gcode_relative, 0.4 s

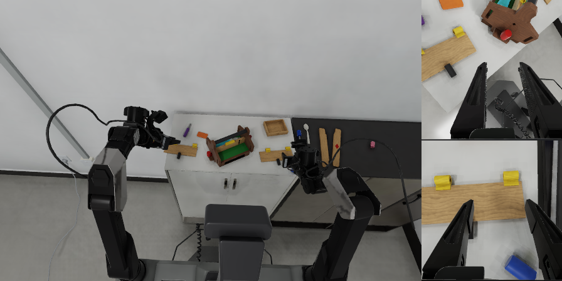R 447 -273 54, 82 6 -56, 5 -100 -3, 53. L 417 200 183, 38 -66 -64, -60 -71 38, 32. Camera -84 50 927, 56 2 -83, 3 -100 0

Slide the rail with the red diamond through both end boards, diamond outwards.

T1 G91 G1 X11.0 Y-44.6 Z0.5 A0.0 B1.0 C-3.8 S53.5
T2 G91 G1 X-2.8 Y5.3 Z5.1 A2.5 B-6.3 C-5.3 S33.0
